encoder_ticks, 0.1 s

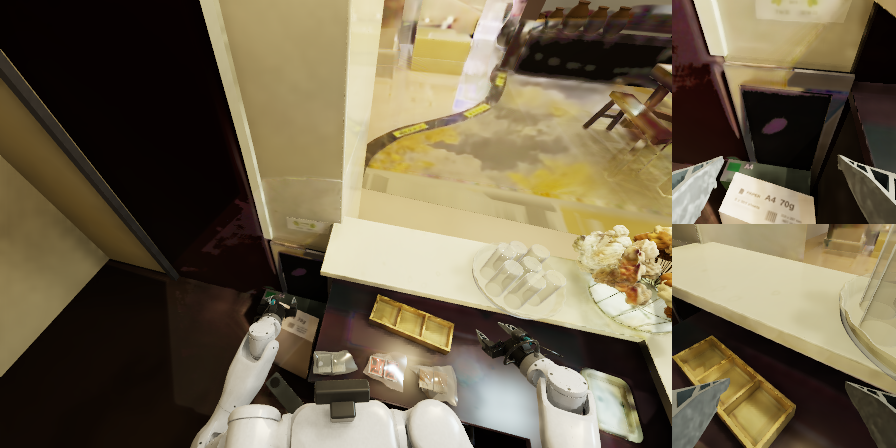R joints -1 49 -3 -112 68 19 43, 272 -501 305, 84 19 -52, 24 -97 2, 82. L joints 96 -56 -83 -127 -52 52 29, 464 198 166, 82 -11 -55, -13 -99 1, 83. Camera -47 29 1228, 64 -4 -76, -4 -100 2
2036,2603,2009,778,2823,2262,2541,82,3139,1407,1109,605,1458,2636,2378,83

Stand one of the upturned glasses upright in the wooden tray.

2145,2576,1900,917,2869,2112,2540,82,3139,1407,1109,605,1458,2636,2378,83
